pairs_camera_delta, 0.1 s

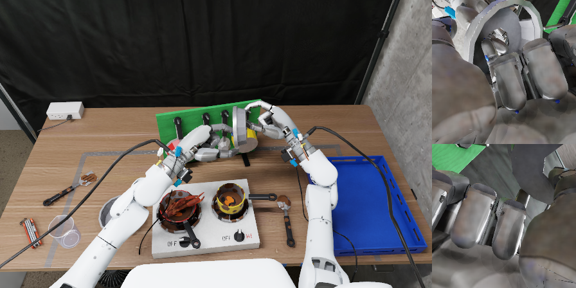R 90 -81 984, -99 1 12, -5 86 -52, 28, tips -62 -145 232, -59 -182 233, -30 -144 134, -9 -147 130, 10 -154 122. L 56 0 935, 92 21 32, 3 -87 49, 34, tips -62 146 225, -61 190 225, -30 153 127, -9 155 124, 10 161 115. Camera 1013, 0 -66 -75

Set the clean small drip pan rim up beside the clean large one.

R: position x=+0 y=+0 z=+0 rotation rx=+0.0 ry=-0.1 rz=+0.0 grip=-28 thumb thumb_x=+0 thumb_y=+0 thumb_z=+0 middle middle_x=+0 middle_y=+0 middle_z=+0 | L: position x=+6 y=+1 z=+2 rotation rx=-0.1 ry=+0.2 rz=-0.1 grip=-1 thumb thumb_x=+0 thumb_y=+0 thumb_z=+0 index index_x=+0 index_y=-1 index_z=+0 ring ring_x=+0 ring_y=+0 ring_z=+0
